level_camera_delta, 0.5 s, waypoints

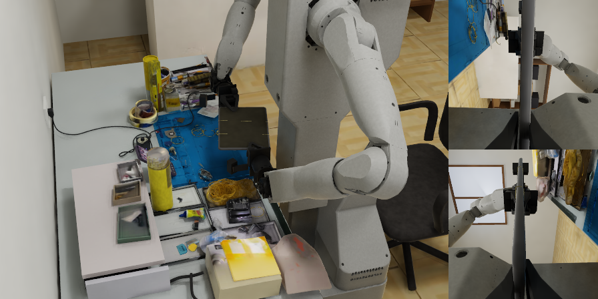R 32 1145 1709, 23 2 -97, 0 100 2, 8. L 91 1148 1514, -23 0 97, -1 -100 0, 8. Camera 1299, 0 61 79, 100 0 0

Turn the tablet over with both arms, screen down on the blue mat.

R500498500498500501492 L497499499500499500492
